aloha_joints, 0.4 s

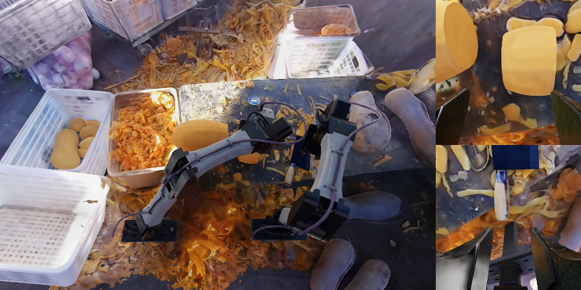R joints -24 76 75 -69 0 0, 233 -355 444, 33 -14 -93, -41 -91 -1, 41. L joints -62 127 124 -65 -38 -40, 301 -141 415, 68 1 -73, -18 -97 -18, 87. Camera -148 -10 1193, 49 -1 -87, -1 -100 0
[-1.089, 2.217, 2.169, -1.131, -0.657, -0.700, 1.00, -0.421, 1.322, 1.316, -1.196, -0.006, 0.000, 0.47]

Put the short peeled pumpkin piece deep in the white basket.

[-1.102, 2.349, 2.316, -1.186, -0.704, -0.721, 1.00, -0.421, 1.322, 1.315, -1.196, -0.006, 0.000, 0.46]
